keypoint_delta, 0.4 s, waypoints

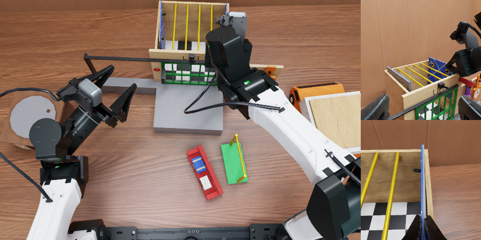R 111 656 443, 6 49 87, 100 -1 -7, 4. L -131 590 297, 63 -12 77, 77 -1 -64, 60. Camera 893, 0 94 33, 100 0 0

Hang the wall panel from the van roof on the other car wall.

R501499500481501502528500497 L509505500474509525508510490
